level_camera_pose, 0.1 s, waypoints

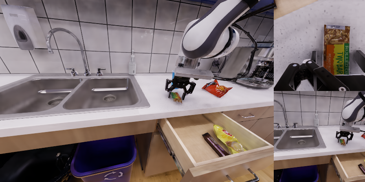R 232 244 415, -1 100 -2, -98 -1 17, 71. Camera 441, 2 46 89, 100 -5 0
R558561354499600498402499517071

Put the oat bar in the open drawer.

R558560355501600500401501517072
